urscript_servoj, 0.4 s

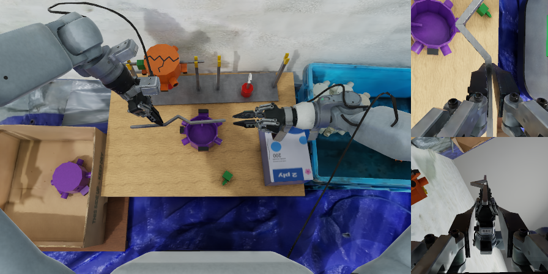R joints 24 38 -104 81 -76 -24 69, 416 -77 425, -4 100 -3, -91 -3 41, 26. L joints -59 -55 121 -85 -78 14 68, 410 137 427, -36 -47 -81, -91 -3 42, 7. Camera 143 1 1184, 28 1 -96, 0 -100 -2
servoj([0.4140, 0.6708, -1.8112, 1.4164, -1.3247, -0.4214, 1.2022]) # right
rq_move(191) # right
servoj([-1.0231, -0.9572, 2.1071, -1.4885, -1.3679, 0.2429, 1.1869]) # left
rq_move(238) # left

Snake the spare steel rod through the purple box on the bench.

servoj([0.3796, 0.7233, -1.7682, 1.4337, -1.3486, -0.4457, 1.1329]) # right
rq_move(190) # right
rq_move(255) # left
